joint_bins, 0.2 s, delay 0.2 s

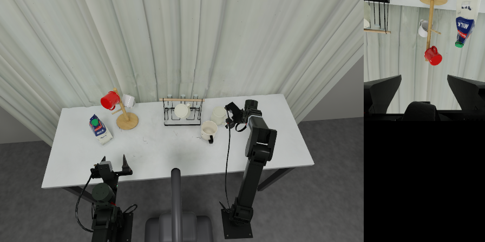R joints -15 133 96 -29 -25 -43, 524 -318 101, 46 32 -83, -56 83 1, 45. L joints 0 2 0 -1 -2 -2, 246 268 256, 100 3 -8, -3 100 -9, 84. Camera -100 -9 1111, 53 -3 -85, -4 -100 1

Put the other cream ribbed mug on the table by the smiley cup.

128 129 129 127 128 128 141 128 128 128 128 128 128 255
